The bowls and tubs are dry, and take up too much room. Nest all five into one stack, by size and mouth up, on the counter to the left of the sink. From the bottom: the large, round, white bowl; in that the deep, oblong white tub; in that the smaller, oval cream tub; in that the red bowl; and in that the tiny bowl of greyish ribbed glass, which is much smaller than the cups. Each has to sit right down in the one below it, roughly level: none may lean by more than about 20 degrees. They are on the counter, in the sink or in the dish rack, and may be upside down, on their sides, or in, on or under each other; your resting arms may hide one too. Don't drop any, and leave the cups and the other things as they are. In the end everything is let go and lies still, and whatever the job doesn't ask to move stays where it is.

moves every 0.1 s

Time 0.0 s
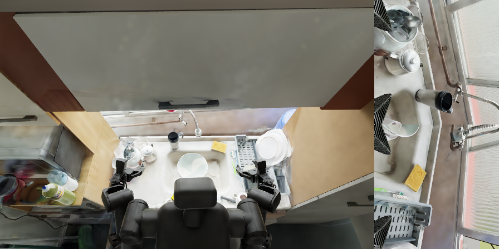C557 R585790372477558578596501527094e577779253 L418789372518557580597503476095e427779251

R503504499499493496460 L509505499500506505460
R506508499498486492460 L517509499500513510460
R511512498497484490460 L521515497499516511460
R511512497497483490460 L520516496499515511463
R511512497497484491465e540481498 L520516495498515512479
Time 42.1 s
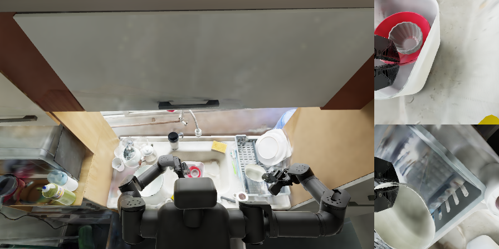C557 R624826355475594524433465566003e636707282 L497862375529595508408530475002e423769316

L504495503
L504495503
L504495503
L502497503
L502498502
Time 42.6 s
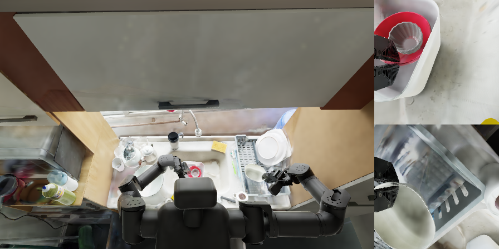C557 R624826355475594524433465566003e636706282 L498861376530595508408531475002e423769316

L501499502
L501499502
hold
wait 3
R500476500 L497483501
R499453500 L494466502
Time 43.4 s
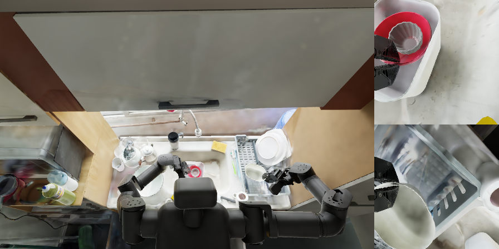C557 R623820355475594524434465566003e636704281 L498857376530595508408531475002e422768316

R486450506500497497497 L492458504
R470461507499495495497 L492457504
R459481508499494497497 L492464503
R461496507499493497497 L491471503
R460504506499494497497 L489475501
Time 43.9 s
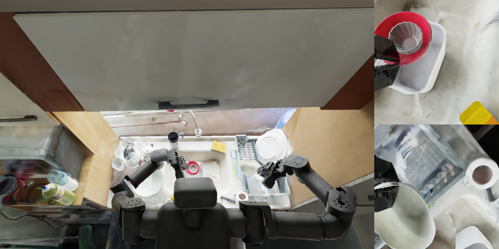C557 R610808358481596519426473562003e635698280 L494839377530595508408531475002e414765316

R471503505500496499497 L492483502
R471503505499495499497 L489486503
R468505506499495497497 L485486501
R457505508499494498497 L480483503
R471503505499496499497 L487489502
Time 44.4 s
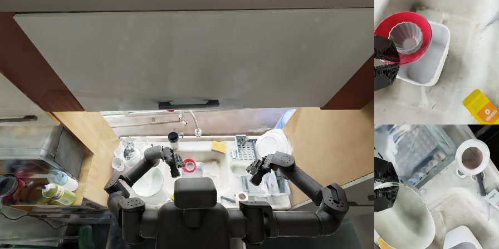C557 R595810361484598515420479557003e636708284 L487831378530595508408531475002e408761315

R470502507500496500497 L485492502
R468504506499495497497 L482492500
R457505507499494498497 L476490503
R468503506500496500497 L484493502
R468502506500495500497 L484494503
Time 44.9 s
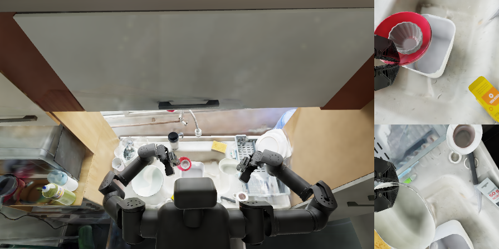C557 R582812364488599511416484551003e633722290 L479827379530595508408531475002e404758314

R468503507499495497497 L482494501
R457504508499494498497e481546520 L477494504
R469503506500496500497e485533513 L484496503
R468504505499496501497 L485496502
R469505505498496497497 L483495501
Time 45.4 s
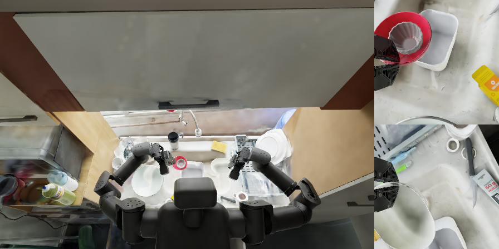C557 R568814367493599508411490545003e626738299 L471824380530595508408531475002e400755313

R457504507499494498497 L479495503
R470502506500496499497 L486497502
R471502506499496499497 L486497502
R468504507498496497497 L484496501
R458505507499494498497 L480494503
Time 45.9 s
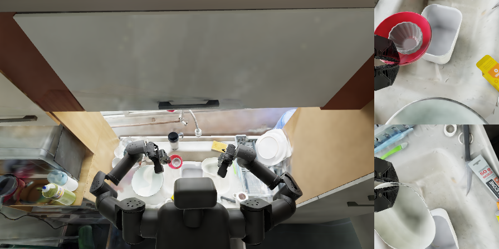C557 R553816371498600504408496538003e615748310 L463822381530595508408531475002e396752312

R471502505500496499497 L487496502
R472502505499496498497e482500522 L488497502
R468504507498495496497e476499528 L486497501
R461503508499494497497 L482496502
R472501506500496499497 L488497502
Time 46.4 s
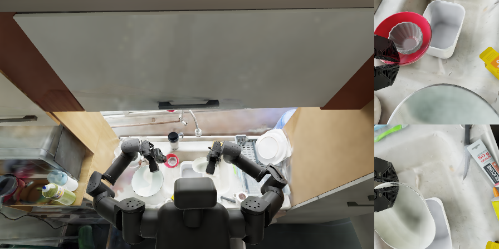C557 R538818374502600502405501531003e603751322 L457820382530595508408531475002e394749311

R473503504499496498497 L489497502
R469507506499495496497e472495525 L488496501
R460508506499494497497e466492528 L484496502
R475502506500496498497 L490497501e499501498
R481512504500497499497 L495499501e501503498
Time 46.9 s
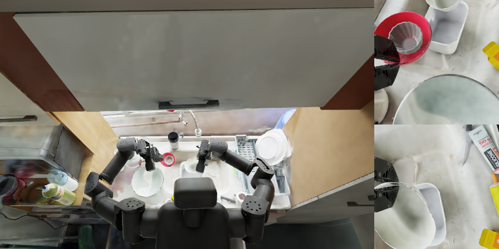C557 R525821377507600500403506524003e592750331 L452818383530595509408531475002e392748311

R482526503499498498497
R480530501498497498497e475499511 L499502498
R485518500e484494510 L499501498
R495514502 L499501499
R498517502
